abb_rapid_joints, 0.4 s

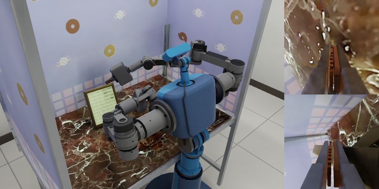R joints 20 103 -42 -83 -31 -95, 577 104 231, 47 74 -49, -27 -41 -87, 2. L joints -4 105 -70 -46 76 20, 438 -21 49, 52 -16 -84, -79 28 -55, 1. Camera -654 850 1108, 63 -53 -56, -64 -76 0
T_ROB_R: MoveAbsJ [19.9,102.7,-42.1,-82.8,-30.9,-95.3], vmax, fine, tool0;
T_ROB_R: g_MoveTo 1.7;
T_ROB_L: MoveAbsJ [-4.0,104.6,-69.6,-45.6,76.4,20.5], vmax, fine, tool0;
T_ROB_L: g_MoveTo 0.6;

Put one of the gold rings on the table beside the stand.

T_ROB_R: g_MoveTo 2.1;
T_ROB_L: MoveAbsJ [-0.8,106.3,-64.6,-44.8,73.3,23.7], vmax, fine, tool0;
T_ROB_L: g_MoveTo 0.0;
